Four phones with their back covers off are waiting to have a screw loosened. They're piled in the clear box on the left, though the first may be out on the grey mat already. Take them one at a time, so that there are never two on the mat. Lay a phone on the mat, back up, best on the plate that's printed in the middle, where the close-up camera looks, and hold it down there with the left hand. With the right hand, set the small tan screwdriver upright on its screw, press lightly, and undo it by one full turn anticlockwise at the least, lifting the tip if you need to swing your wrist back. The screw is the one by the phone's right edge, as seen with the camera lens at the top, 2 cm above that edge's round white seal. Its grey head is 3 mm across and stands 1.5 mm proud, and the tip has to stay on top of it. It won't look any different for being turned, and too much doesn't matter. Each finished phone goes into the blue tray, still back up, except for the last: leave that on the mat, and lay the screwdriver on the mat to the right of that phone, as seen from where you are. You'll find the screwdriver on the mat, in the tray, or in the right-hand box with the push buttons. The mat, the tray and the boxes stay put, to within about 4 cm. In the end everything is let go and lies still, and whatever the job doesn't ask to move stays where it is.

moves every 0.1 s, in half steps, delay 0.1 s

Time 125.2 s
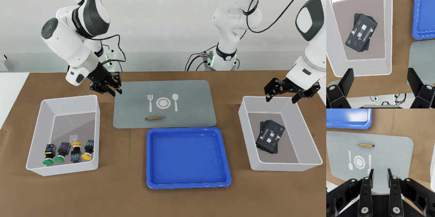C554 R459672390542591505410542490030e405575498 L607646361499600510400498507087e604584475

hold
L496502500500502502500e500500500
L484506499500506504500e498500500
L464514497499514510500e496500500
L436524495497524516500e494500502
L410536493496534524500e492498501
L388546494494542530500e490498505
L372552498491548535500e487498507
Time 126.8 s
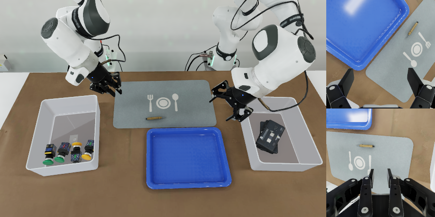C554 R459672390542591504410542490030e405575498 L549664363454588508442463572087e598585475

L360546546467542544500e484490523
L374546551465538542500e484490525
L386546552465532538500e486490525
L400546555463526533500e486488527
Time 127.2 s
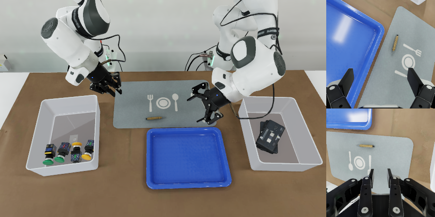C554 R459672390542591504410542490030e405575498 L528672368437578507468466588087e594585475

L414548556464522527500e488488529
L428548557464518523500e490488529
L442546558466516520500e492488529
L454544559469512516500e494488532
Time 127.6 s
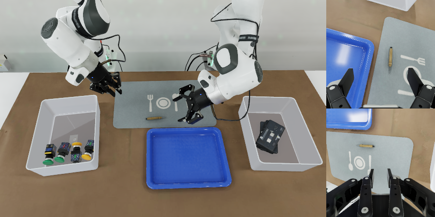C554 R459672390542591504410542490030e405575498 L515679373429570503481477595087e592585476

L468542558471510512500e496486532
L476540554471506508500e496486532
L484536553476506504500e498486532
L490530549478504502500e500486530
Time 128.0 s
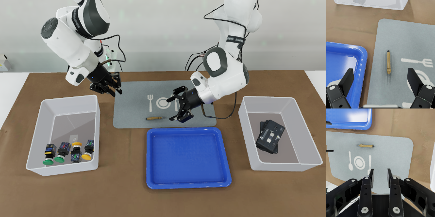C554 R459672390542591504410542490030e405575498 L509687379425566498488489599087e590584477

L495522544482502503500e502488528
L499514536486500503500e504488526
L504506528490500501500e506488525
L506498521492500501500e508488523
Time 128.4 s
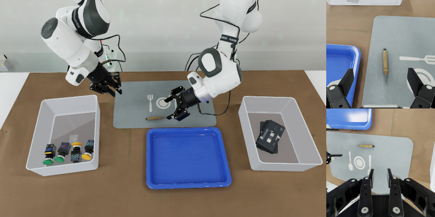C554 R459672390542591504410542490030e405575498 L507693384424565495491497600087e589584478

L505490514494498502500
L505488512
L505488512
L505488514
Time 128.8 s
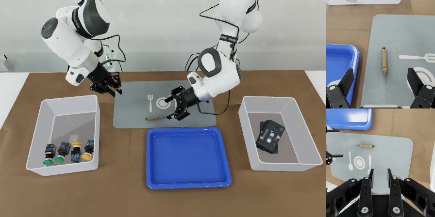C554 R459672390542591504410542490030e405575498 L507693384424565494491498600087e589584479

L503490514
L503492512
L502496506
hold
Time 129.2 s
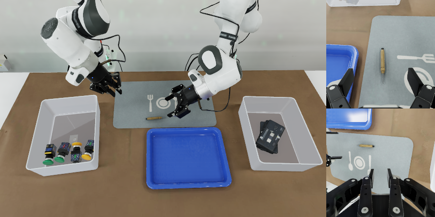C554 R459672390542591504410542490030e405575498 L508692386424564493490500600087e590583481

hold
L498504496
L496504496
L496504496
L498504496
L498504496
L498504496
L498504496
L498504496
L498502496
L498502494
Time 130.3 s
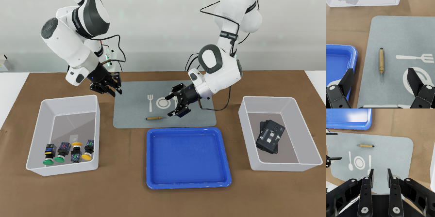C554 R459672390542591504410542491030e405575498 L508692387424564493490500600087e590583482

L496500494
L496500494
L498498494
L498498496
hold
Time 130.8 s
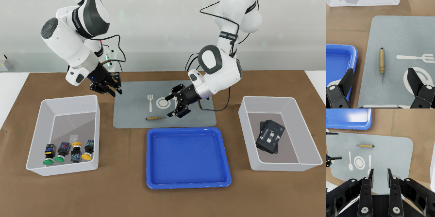C554 R459672390542591504410542491030e405575498 L508692386424564493490500600087e590583481

hold
hold
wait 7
L500508502501500484460
L502518502504500468460
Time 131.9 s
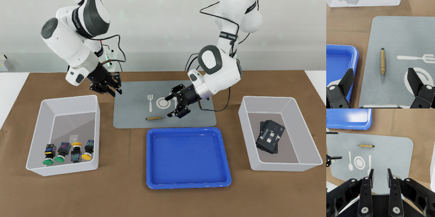C554 R459672390542591504410542491030e405575498 L508692386424565492490500600085e589583481

L502530504506500444460
L498534504507500430460
L496538500508498422470
L496542496506498420478
